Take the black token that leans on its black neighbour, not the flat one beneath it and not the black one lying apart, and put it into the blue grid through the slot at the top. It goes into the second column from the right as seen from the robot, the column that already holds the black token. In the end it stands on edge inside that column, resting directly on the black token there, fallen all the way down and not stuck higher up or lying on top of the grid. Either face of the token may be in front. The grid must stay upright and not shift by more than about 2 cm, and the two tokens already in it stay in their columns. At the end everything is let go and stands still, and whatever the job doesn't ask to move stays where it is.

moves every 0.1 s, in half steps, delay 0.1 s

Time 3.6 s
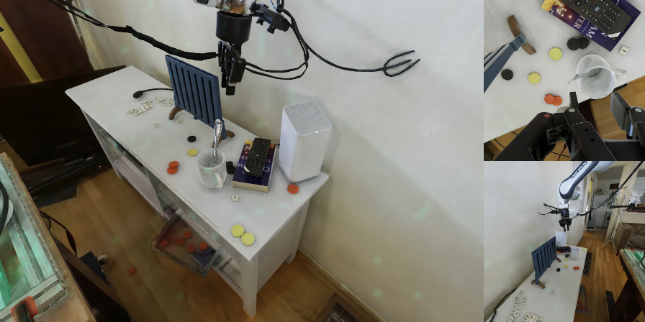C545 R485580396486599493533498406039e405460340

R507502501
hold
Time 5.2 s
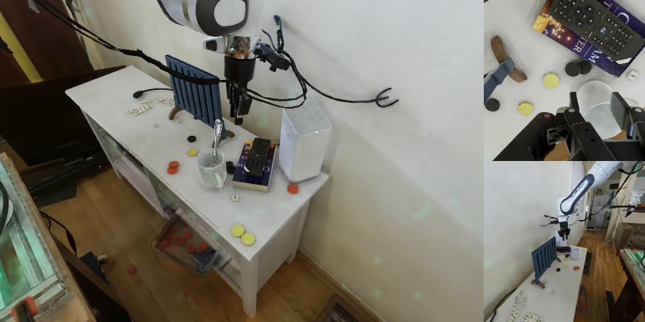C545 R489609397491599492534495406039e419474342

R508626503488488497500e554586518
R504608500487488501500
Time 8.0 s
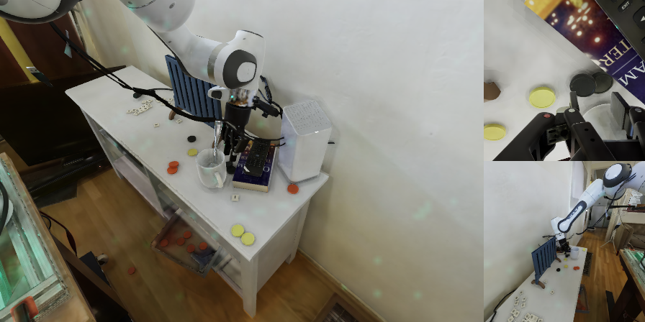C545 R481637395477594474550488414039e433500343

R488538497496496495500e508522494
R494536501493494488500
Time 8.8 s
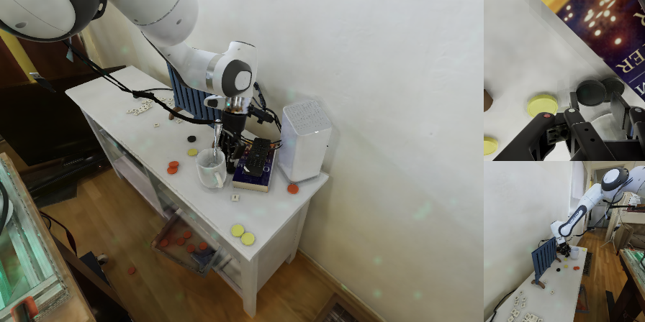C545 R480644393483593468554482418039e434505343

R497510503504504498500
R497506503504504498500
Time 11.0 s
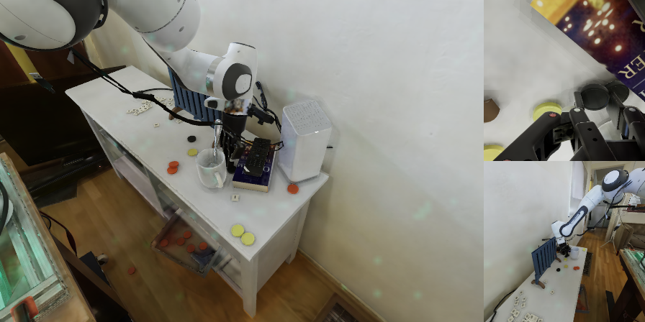C545 R481645396483595475546486413031e435505339

R497474528520544500490
R494476533517552499490e503484471
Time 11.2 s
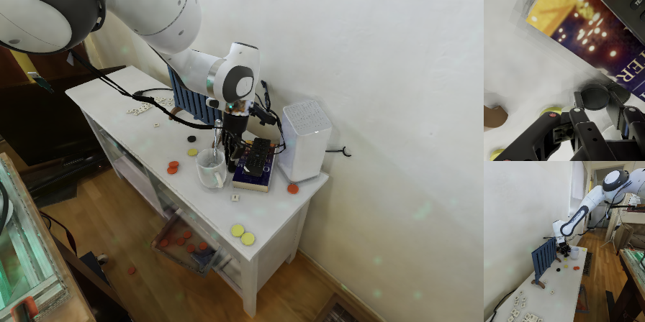C545 R482644398482597483537490408031e436505337

R493476535513558499490e499482478
R493482534508560499490
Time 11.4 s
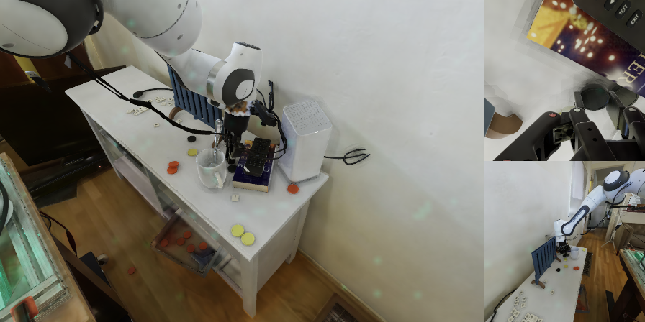C545 R482644401481598489524494403031e436505335

R493488534506560499490
R492496527505552502490
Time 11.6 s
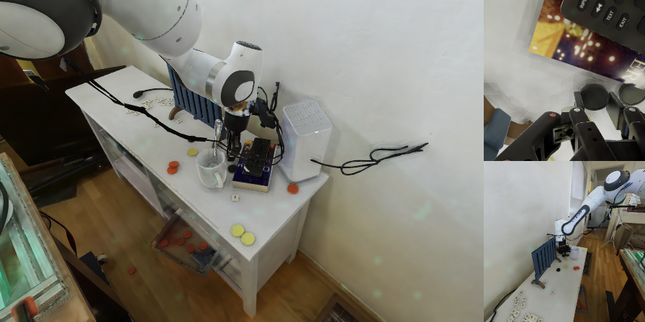C545 R482644404482598495509496400031e436505334

R493502520504546505490
R496506511504534505490
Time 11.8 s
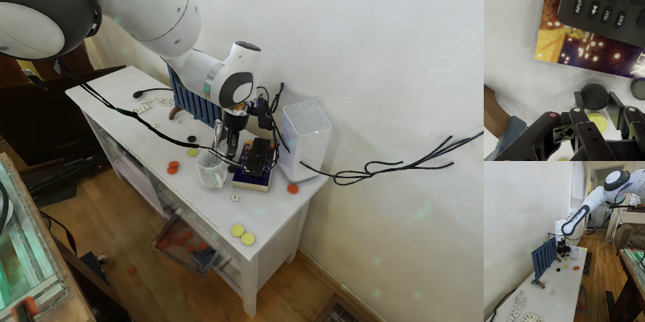C545 R481644406481598498497498400031e437505334

R499508503504526505490
R499506498502518506490
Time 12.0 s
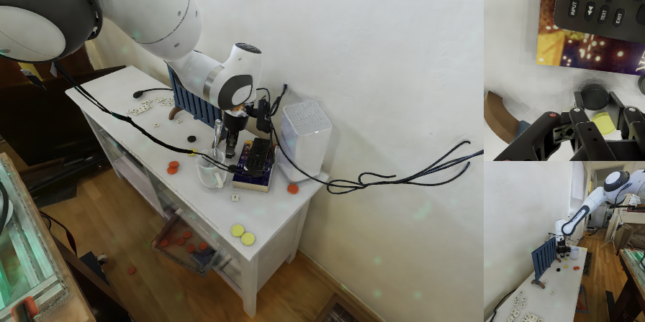C545 R481645407481598501490499401031e437506334

R500504496502512506490
R500500496500508504490
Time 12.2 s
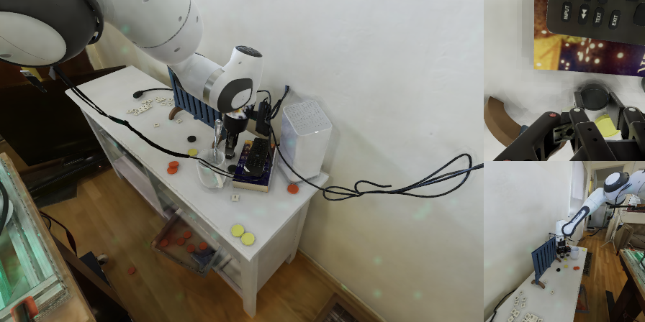C545 R481645407480598503487500401031e437506333

R500498496500506504490
R498498496
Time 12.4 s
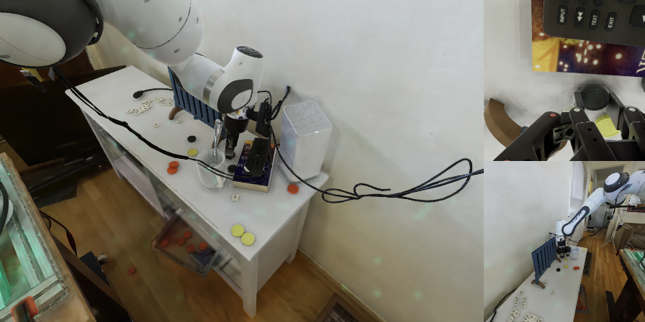C545 R481646407480598503486500401031e437506333

R498498496
R500498496
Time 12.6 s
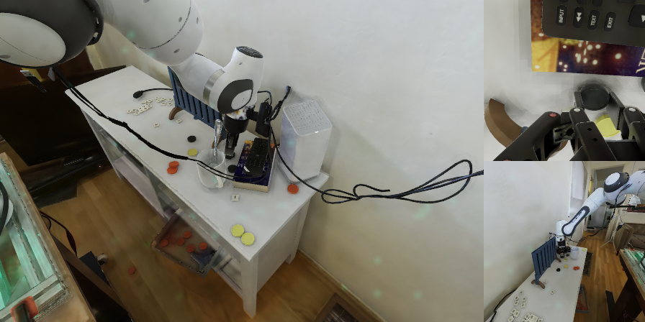C545 R481646407479598503485500401031e437506333

R500498496
R502498495
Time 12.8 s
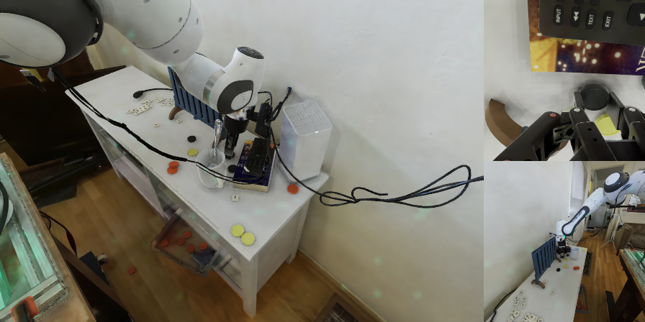C545 R481646407479598504483500401031e437506333

R502498495
R502498495
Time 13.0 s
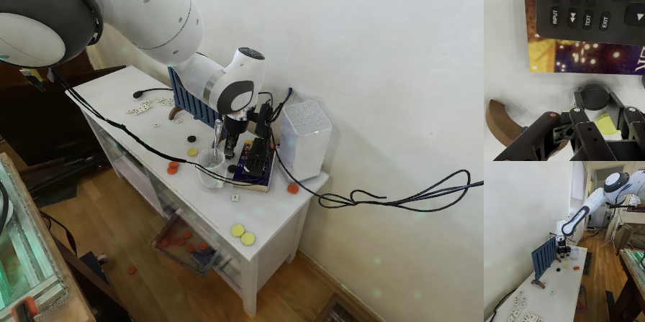C545 R481646407478597504482500402031e437506333

R502498495
R502498495
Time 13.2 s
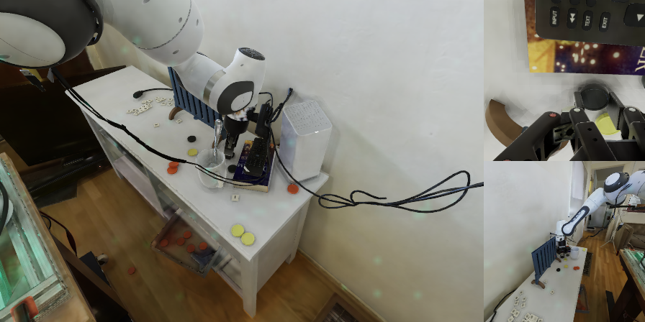C545 R481646407478597504483501401031e437506333

R502498495
R502498495
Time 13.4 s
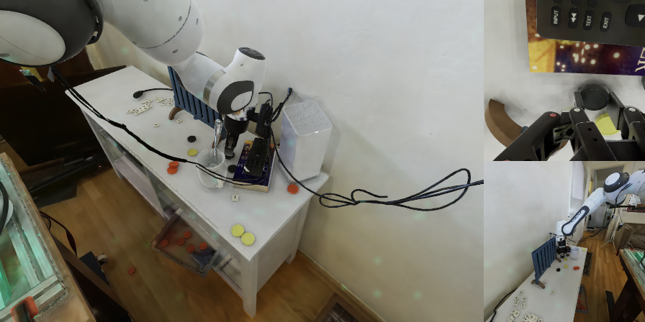C545 R481646407478598504484500401031e437506333

R503498497
hold
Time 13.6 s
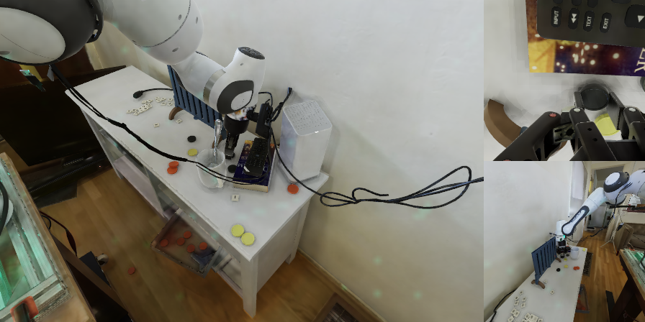C545 R481646407479598503484500401031e437506334

hold
hold
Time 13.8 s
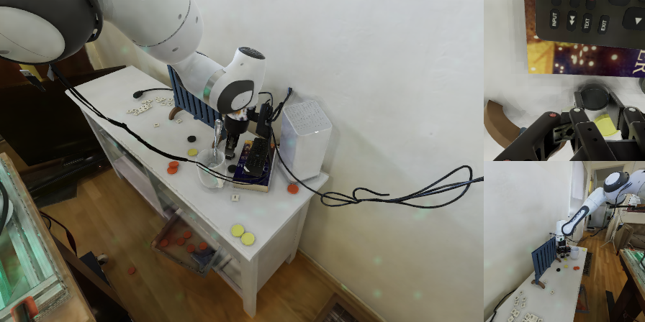C545 R481646406479598503484500401031e437506334

hold
hold
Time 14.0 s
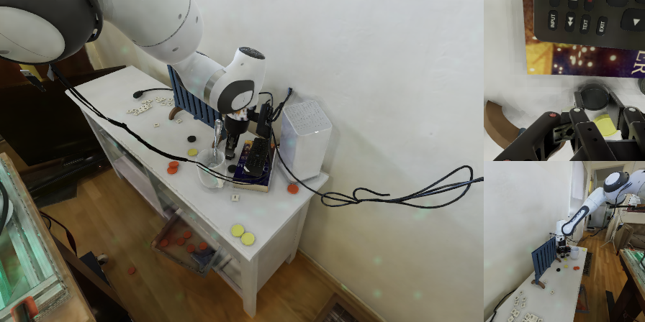C545 R481646406478598503484499401031e437506334

hold
R499500503502500499514
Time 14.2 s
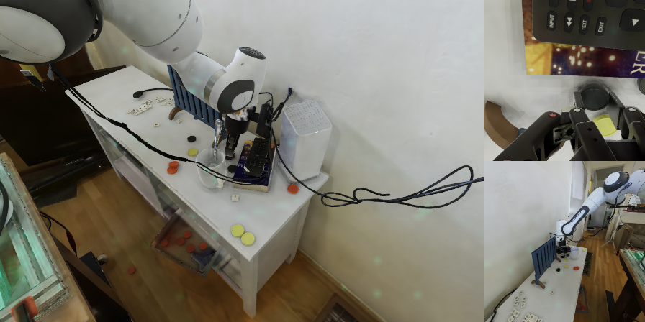C545 R481645406478598503484499401031e437506334

R499500503502500499510
R499498503502500499510
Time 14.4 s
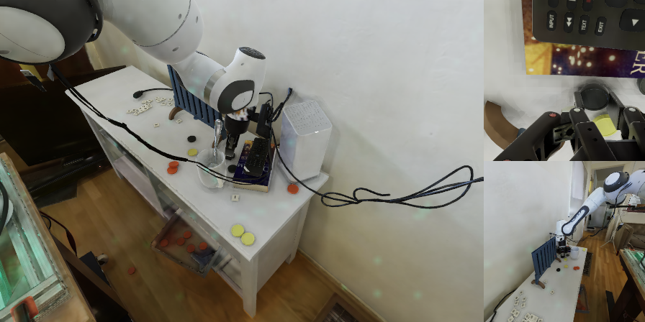C545 R481645406478598503484499401036e437506334

hold
R504496500500500496500
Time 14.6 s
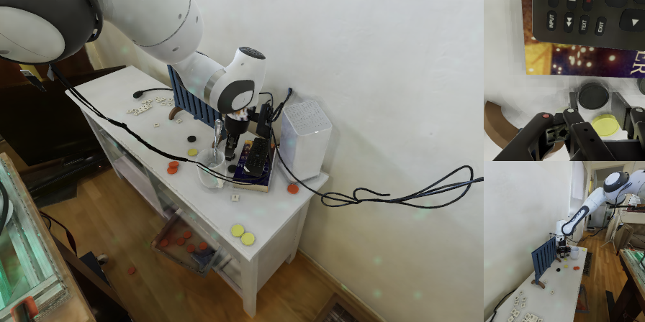C545 R481645406478598503484499401040e437506334

R508496499500498489500
R513498499498498486500
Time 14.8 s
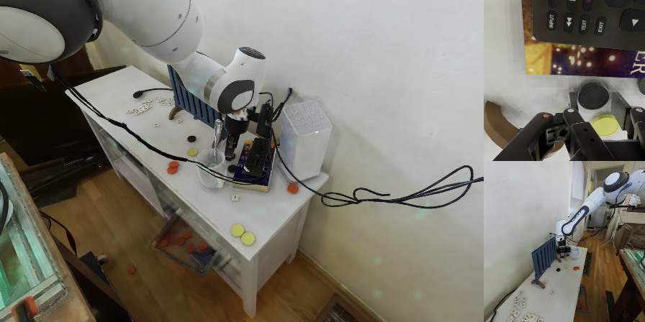C545 R481645406479598503484500401040e437506334

R515502496498496481500
R510504493497498484500
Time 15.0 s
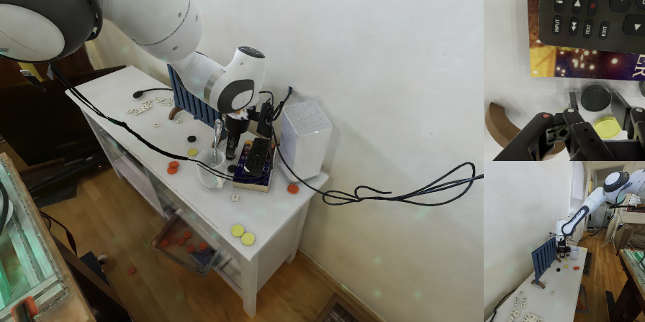C545 R483645407482598503485500401040e437505334

R503504492497500488500
R499504492496502491500
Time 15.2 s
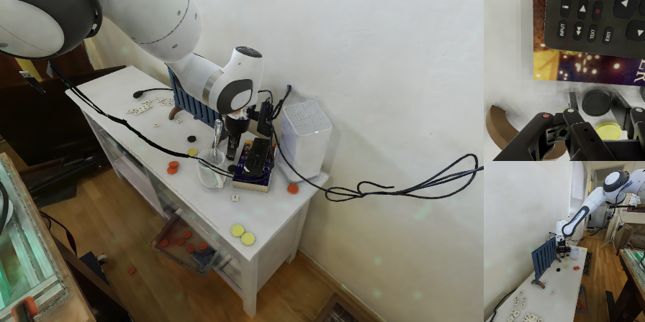C545 R483646407484599503487501401040e436505335

R499502492497502493500
R499504494497504493500
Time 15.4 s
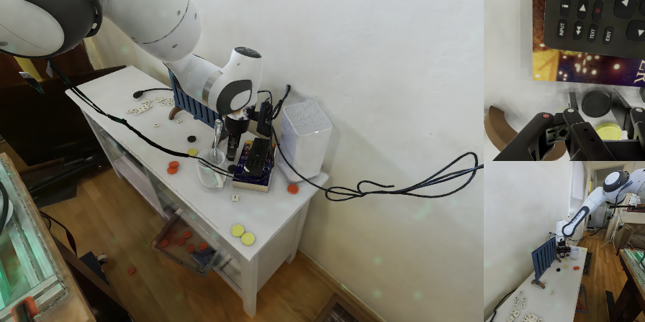C545 R483646407484599503487501401040e436505335

R499506494497504493500
R499506494497504493500
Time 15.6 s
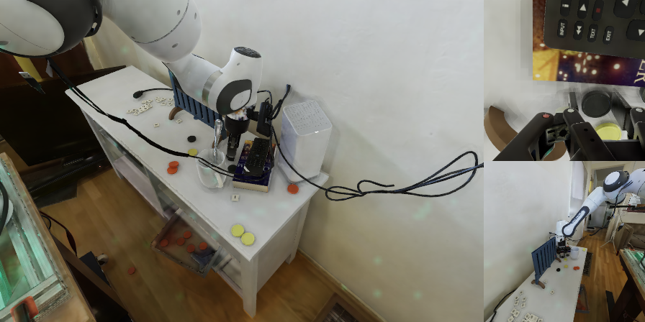C545 R483646407484599503487500401040e436505335

R499506494497502493500
R499506494498502494500
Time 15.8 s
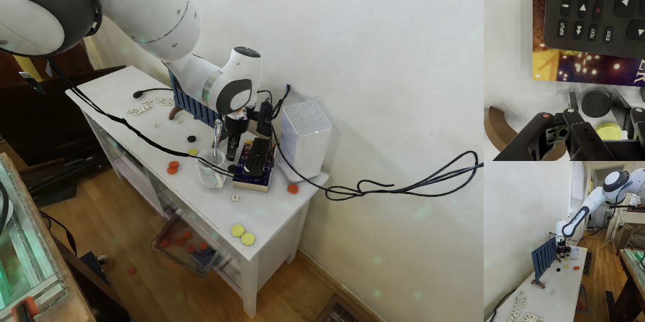C545 R483646407484599502487500401040e436505336

R499506494498504494500
R499506494498504494500
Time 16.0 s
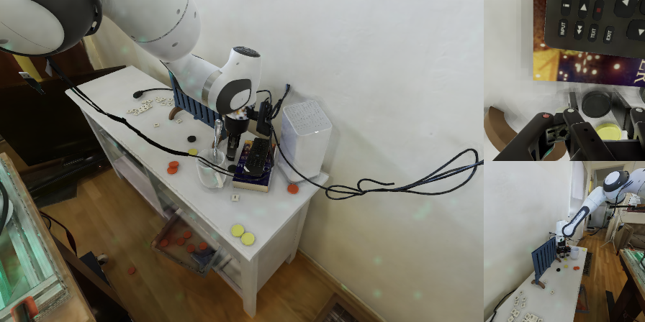C545 R483646407485599502487500401040e436505336

R499506494
R499506494
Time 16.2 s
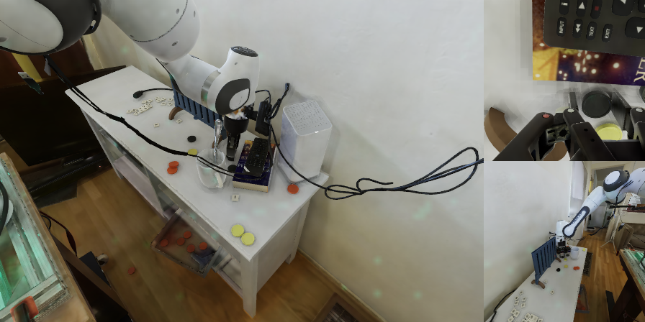C545 R483646407487599502486500401040e436504336

R499506494
R499506494
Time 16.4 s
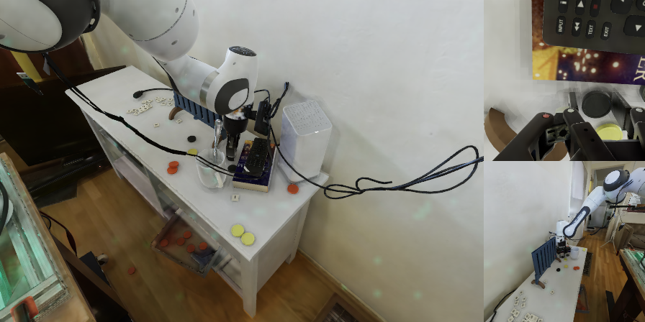C545 R483646407487599502485500401041e436504336

R499506494
R499506494
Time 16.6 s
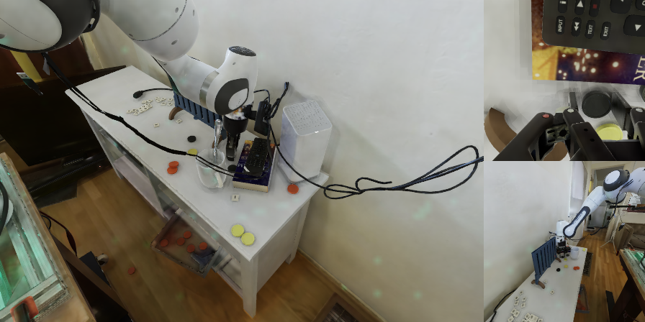C545 R483646407487599502485500401041e436504336

R499506494
R499506494
R500502496500500500460
R500500496500500500460
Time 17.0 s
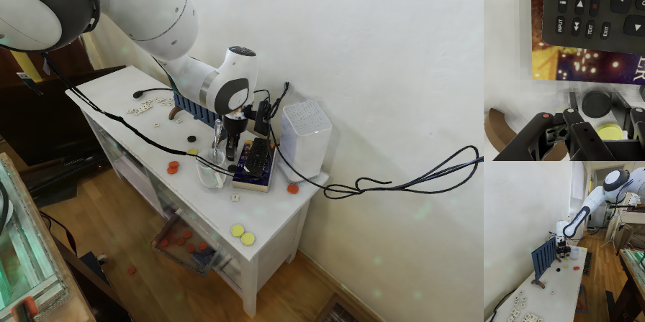C545 R483646407488599502485500401038e436504336

R498500496499500503462
R497496497499500503470
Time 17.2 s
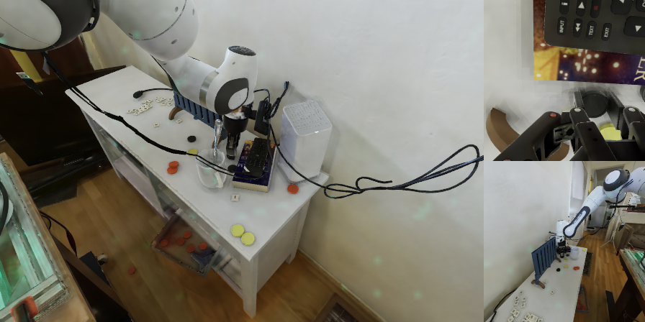C545 R484646407488599502485500401030e436504336

R498486496500500504470
R499474498501502506470
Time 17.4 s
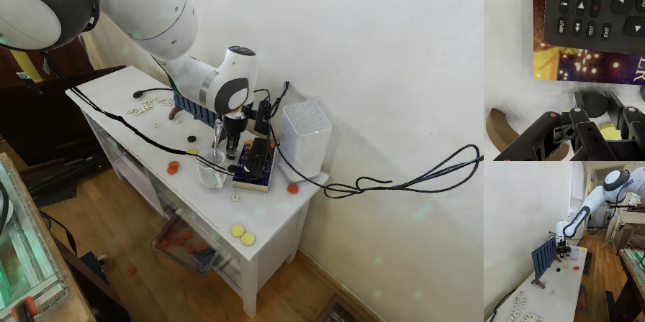C545 R484646407488599502485500401030e436504336

R504456500501502508490
R510436502504504509490
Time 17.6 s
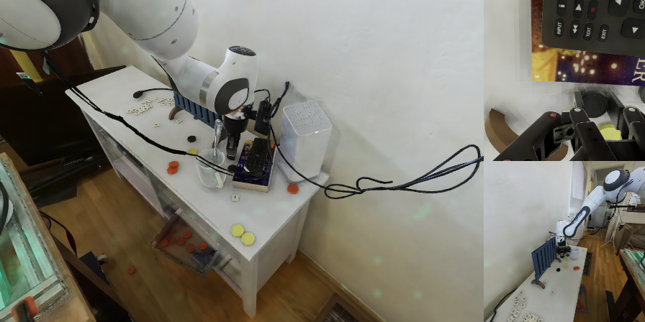C545 R484646406488599502485500401030e436503335

R515410509508508508490
R516394517509510507490
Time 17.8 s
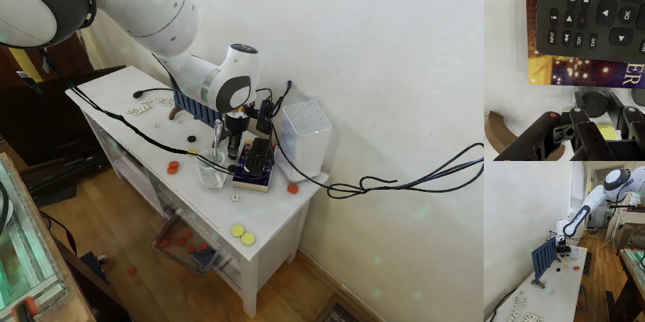C545 R487642405488599502483500401030e436502334

R512372517511510506490
R507360517511512504490
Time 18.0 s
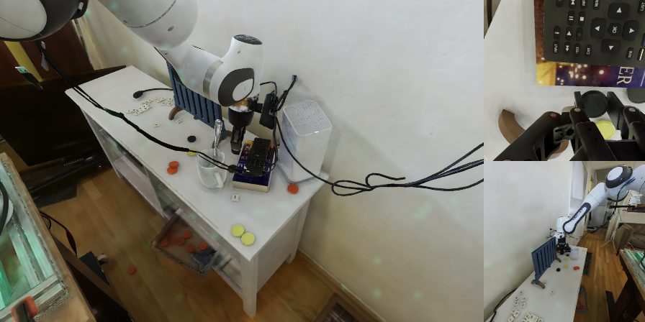C545 R490636406489599504481502402030e435498333

R499336513509516505490
R492320508507520506490
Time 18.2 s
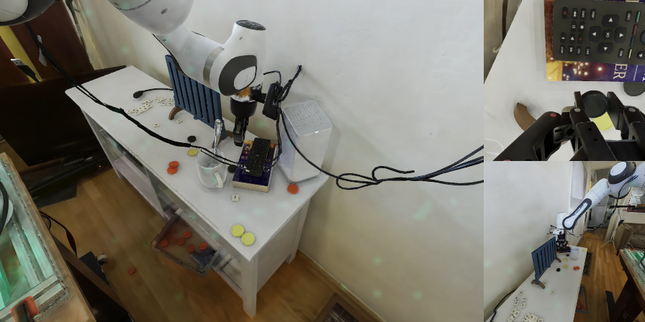C545 R492626407491599507477505403030e433493331

R481328506502540514490
R472344506500560520490
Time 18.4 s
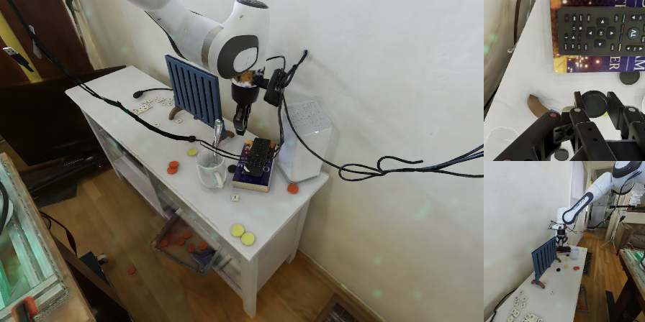C545 R493614407491599508470505405030e430486329

R466376506500576530490
R463400511501584537490
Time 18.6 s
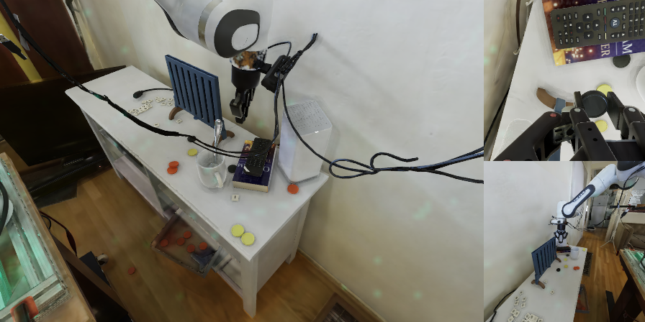C545 R492605407488599509452502412030e427481328

R464416513504586544490
R467422519505586548490
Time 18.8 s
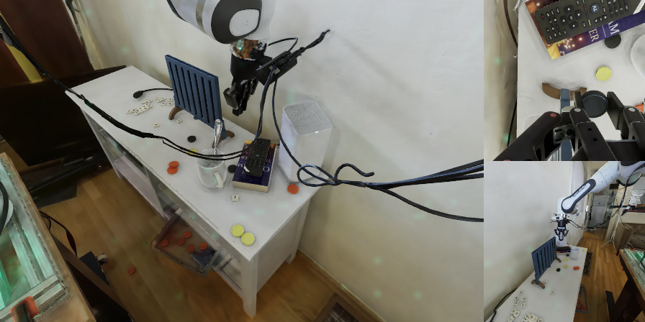C545 R490600406482598511433496425030e425478328

R469422524509584553490
R472418532511582556490
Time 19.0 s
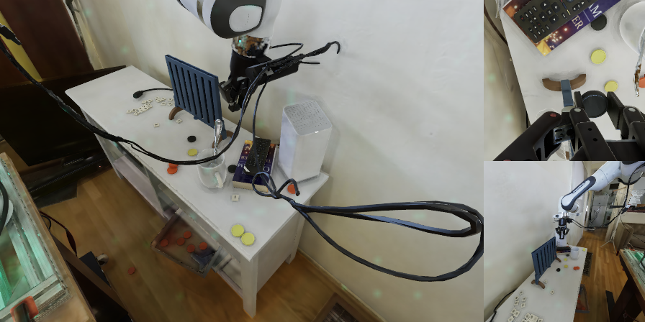C545 R488597406475596516419488443030e425477326

R471416534513578560490
R471414539514576564490
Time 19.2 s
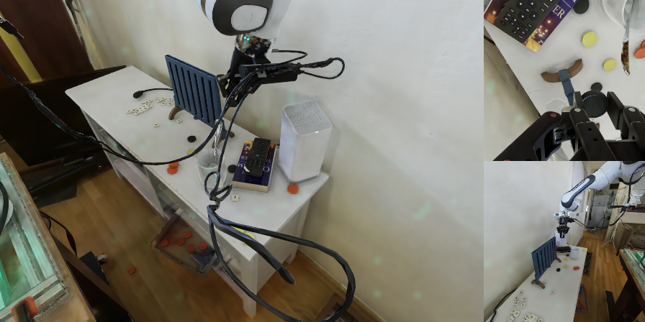C545 R486594406467592523410477462030e425477325

R470412541518574566490
R469412544519570570490
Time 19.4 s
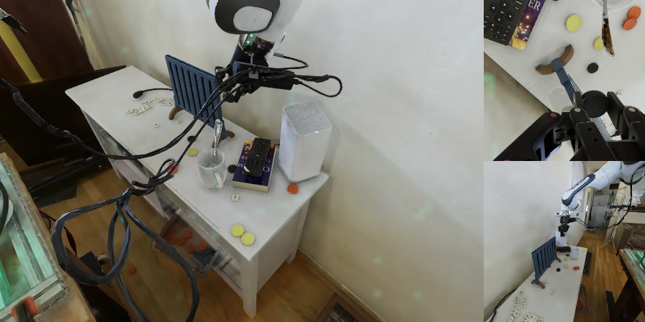C545 R484590406460586531409464480030e425476323

R470414546523566575490
R470416548527564578490
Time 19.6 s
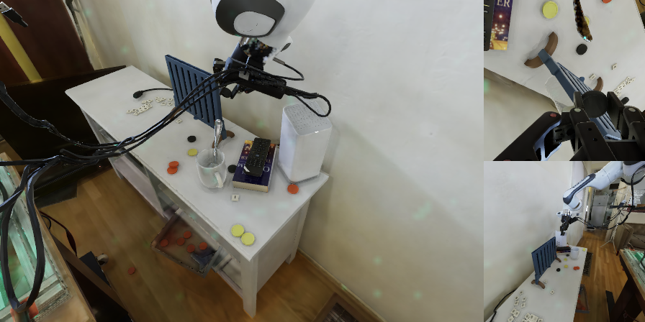C545 R481586407453578540414450497030e425477320

R471418549530560581490e522534454
R471418549531556582490e521534452
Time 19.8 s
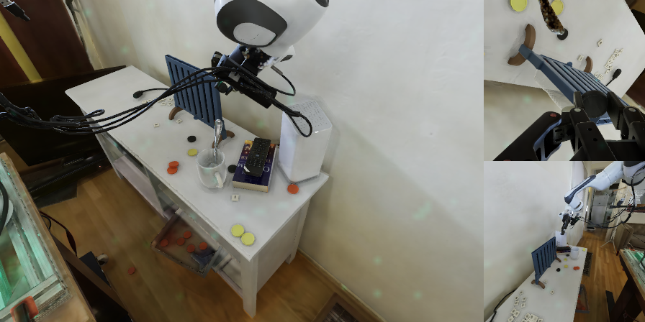C545 R478583409447567552425434509030e426478317

R468420548534552584490
R470420546534550584490
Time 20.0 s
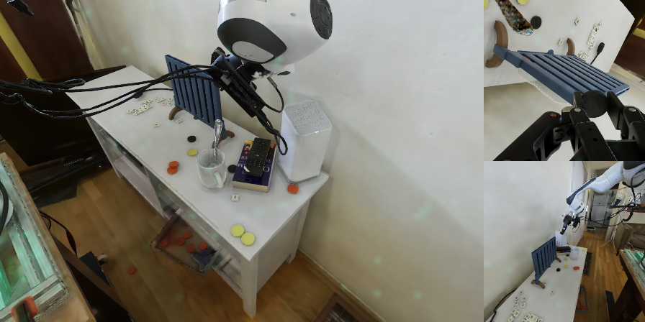C545 R476580410443554563442420516030e427480314

R469420544536548585490
R471418543539546586490
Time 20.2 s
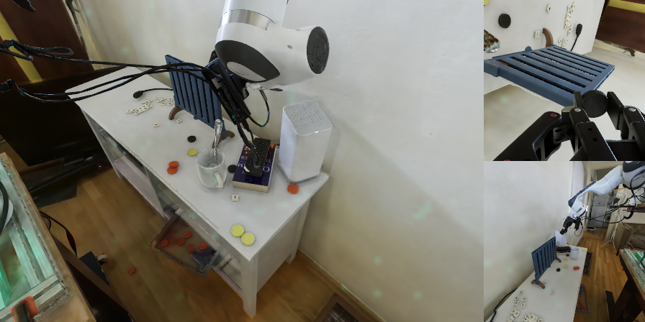C545 R473578412443539572463409519030e428482311

R472416540541544587490
R475414539541544587490
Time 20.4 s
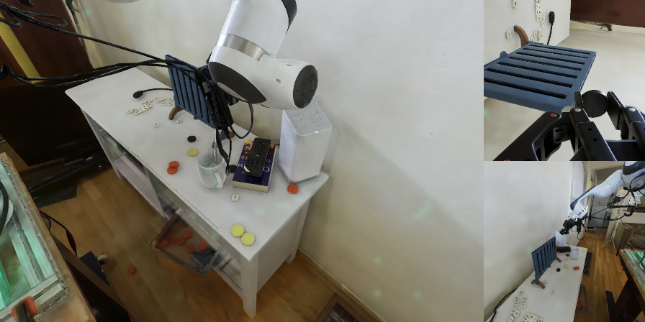C545 R469577414445523581485403518030e429485307

R479414537543544586490
R483414536543544586490
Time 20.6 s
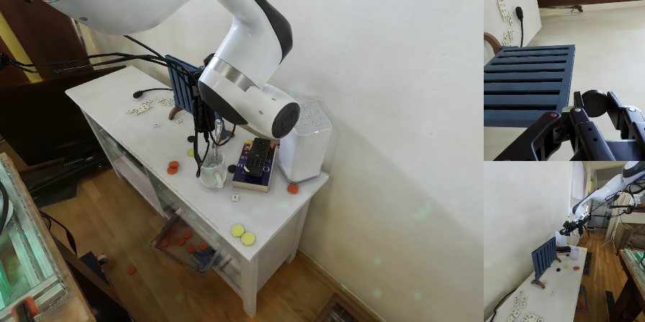C545 R466575416452507587509401513030e430488303

R486416532543546584490
R490420528543548584490
